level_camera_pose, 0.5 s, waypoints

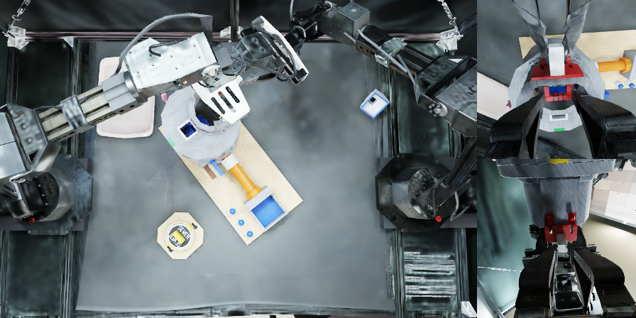R 19 599 223, -79 -3 -62, 62 -1 -79, 11. L -36 618 180, 4 100 2, 61 0 -79, 32. Camera 846, 2 99 10, 100 -2 0
R505650306421497438562499421011 L491655295504600502561500421032

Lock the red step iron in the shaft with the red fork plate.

R505650305421496438562498421000 L491655295504600502561500421000
